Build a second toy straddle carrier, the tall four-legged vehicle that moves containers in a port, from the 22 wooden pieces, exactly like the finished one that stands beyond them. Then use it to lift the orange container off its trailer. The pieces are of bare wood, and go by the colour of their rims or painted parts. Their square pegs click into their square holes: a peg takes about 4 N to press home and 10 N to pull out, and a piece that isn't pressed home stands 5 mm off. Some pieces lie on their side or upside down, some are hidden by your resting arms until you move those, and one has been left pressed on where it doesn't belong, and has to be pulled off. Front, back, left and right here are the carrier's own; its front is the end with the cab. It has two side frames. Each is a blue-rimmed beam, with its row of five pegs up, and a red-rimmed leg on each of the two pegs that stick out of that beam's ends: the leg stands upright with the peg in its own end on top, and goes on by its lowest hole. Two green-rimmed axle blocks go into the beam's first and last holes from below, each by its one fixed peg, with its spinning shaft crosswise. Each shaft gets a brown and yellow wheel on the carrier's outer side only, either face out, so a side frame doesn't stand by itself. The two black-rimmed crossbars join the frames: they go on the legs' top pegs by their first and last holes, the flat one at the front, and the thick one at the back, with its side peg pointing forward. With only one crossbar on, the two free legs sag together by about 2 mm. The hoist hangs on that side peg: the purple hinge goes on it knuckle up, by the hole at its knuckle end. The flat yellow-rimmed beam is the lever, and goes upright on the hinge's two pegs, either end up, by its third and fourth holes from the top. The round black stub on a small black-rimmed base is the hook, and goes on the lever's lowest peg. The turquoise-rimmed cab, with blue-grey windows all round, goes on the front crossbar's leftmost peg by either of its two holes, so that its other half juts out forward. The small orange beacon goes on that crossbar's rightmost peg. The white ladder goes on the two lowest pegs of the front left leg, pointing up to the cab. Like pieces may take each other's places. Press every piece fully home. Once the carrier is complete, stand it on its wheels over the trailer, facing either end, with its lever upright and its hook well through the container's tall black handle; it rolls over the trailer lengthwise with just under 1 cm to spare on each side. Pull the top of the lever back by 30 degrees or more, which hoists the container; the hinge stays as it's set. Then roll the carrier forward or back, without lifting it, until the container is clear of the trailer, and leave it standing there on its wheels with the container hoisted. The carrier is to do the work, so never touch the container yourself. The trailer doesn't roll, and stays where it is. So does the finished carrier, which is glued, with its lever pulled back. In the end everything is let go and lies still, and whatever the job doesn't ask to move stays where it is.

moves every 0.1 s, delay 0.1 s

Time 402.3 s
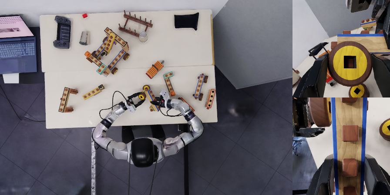C587 R506848263413546516545561565031e571814221 L493838270587499550544548424051e425832210

R498497499500500501490 L501504502499501501490
R495495497500499502490 L501506503
R493493496501498503490 L501507503498500501490
R492491494501497504490 L501508503
R493492495500497504490 L501507502
